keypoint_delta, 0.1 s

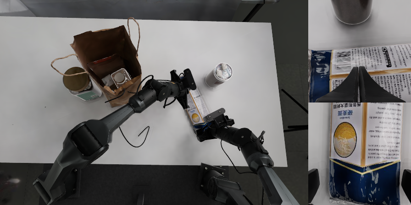R 236 717 23, -24 94 22, 90 13 41, 99. L 162 693 179, 64 74 20, 31 -1 -95, 0. Camera 747, 2 99 17, 100 -2 0

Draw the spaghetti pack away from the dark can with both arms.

R489507495506507503516495505 L500516499500501498500501498
